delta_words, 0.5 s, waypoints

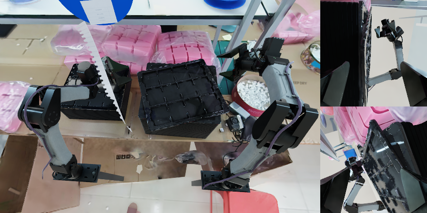R 279 540 513, -53 51 67, 31 86 -41, 87. L -184 585 511, 90 2 44, 1 -100 2, 87. Camera 874, -3 88 47, 100 3 0

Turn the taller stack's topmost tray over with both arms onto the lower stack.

R left 9 down 24 tipnear 1 ccw 1 tipleft 1 L right 1 down 34 near 2 tipaway 1 cw 1
